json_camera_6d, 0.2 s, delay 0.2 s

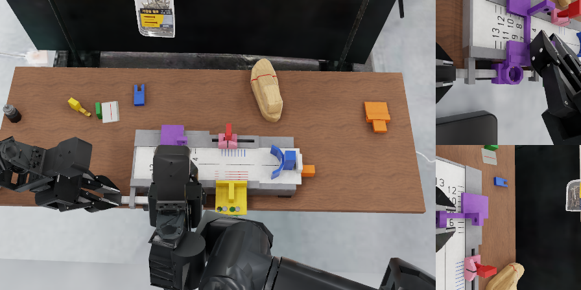R -64 42 813, 1 -51 86, 100 2 0, 19. L -195 93 842, 64 34 69, -2 91 -42, 18. Camera 936, 0 -42 -91
{"right": {"position": [-0.064, 0.042, 0.813], "rotation": [0.018, -0.861, -0.508, 1.000, 0.018, 0.004], "gripper": 0.019}, "left": {"position": [-0.195, 0.093, 0.842], "rotation": [0.768, -0.255, -0.587, -0.024, 0.905, -0.425], "gripper": 0.018}}

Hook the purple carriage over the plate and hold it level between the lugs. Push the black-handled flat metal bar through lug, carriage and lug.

{"right": {"position": [-0.064, 0.042, 0.813], "rotation": [0.018, -0.861, -0.508, 1.000, 0.018, 0.004], "gripper": 0.000}, "left": {"position": [-0.184, 0.094, 0.842], "rotation": [0.770, -0.254, -0.586, -0.025, 0.905, -0.425], "gripper": 0.000}}
